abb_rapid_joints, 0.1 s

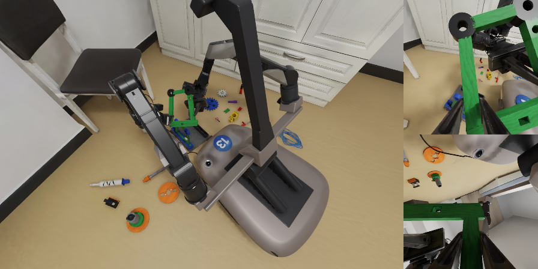R joints 39 140 -87 3 74 122, 227 83 401, -53 85 4, -78 -50 38, 24. L joints -9 112 -40 -33 -45 49, 327 153 361, 15 -78 -60, -93 -32 18, 24. Camera -182 429 1061, 38 -38 -85, -71 -71 0
T_ROB_R: MoveAbsJ [39.0,139.8,-86.9,3.0,74.1,122.0], vmax, fine, tool0;
T_ROB_R: g_MoveTo 24.0;
T_ROB_L: MoveAbsJ [-8.5,112.4,-40.0,-33.4,-45.1,48.6], vmax, fine, tool0;
T_ROB_L: g_MoveTo 23.5;

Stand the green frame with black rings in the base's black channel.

T_ROB_R: MoveAbsJ [39.1,139.8,-86.8,3.0,74.0,122.0], vmax, fine, tool0;
T_ROB_R: g_MoveTo 0.6;
T_ROB_L: g_MoveTo 35.9;
